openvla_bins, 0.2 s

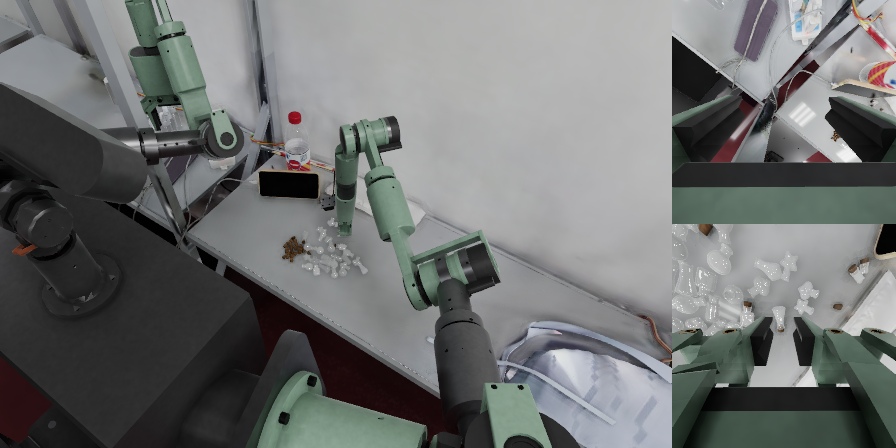R 22 3 1167, 0 48 88, 4 -88 48, 22. L -365 -225 1100, 0 63 78, 99 -10 9, 75. Camera 953, 0 -63 -78

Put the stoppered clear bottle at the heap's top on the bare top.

131 127 129 128 121 118 78 128 128 128 128 128 128 255
